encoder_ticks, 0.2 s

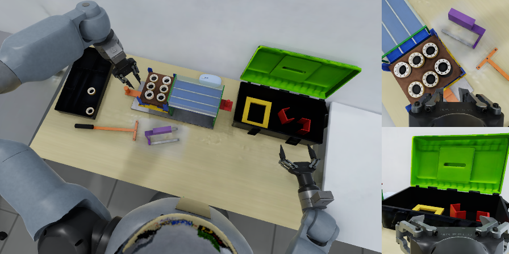R joints -93 76 59 117 18 -12 -35, 419 -331 117, 93 27 -26, 28 -96 0, 103. L joints 119 35 -75 -82 -27 -22 73, 482 327 175, -7 -22 -97, -80 60 -8, 29. Camera 124 8 948, 30 8 -95, 25 -97 0
987,2914,2717,3376,2257,1913,1653,103,3400,2443,1197,1114,1746,1800,2877,29

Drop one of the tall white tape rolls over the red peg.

987,2914,2717,3376,2257,1913,1653,103,3381,2478,1221,1109,1731,1797,2879,29
